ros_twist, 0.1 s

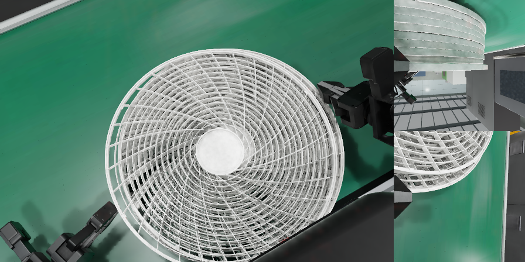R 344 -353 130, 77 8 -64, 10 -99 0, 0. L 327 156 121, 37 -93 0, 0 0 100, 0. Camera 167 50 836, 30 -16 -94, -47 -88 0

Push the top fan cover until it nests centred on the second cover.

right_twist: {linear: {x: 0.000, y: 0.000, z: 0.000}, angular: {x: 0.00, y: 0.00, z: 0.00}}
right_gripper: {position: 0.000}
left_twist: {linear: {x: 0.006, y: -0.048, z: -0.001}, angular: {x: 0.00, y: 0.00, z: 0.00}}
left_gripper: {position: 0.000}
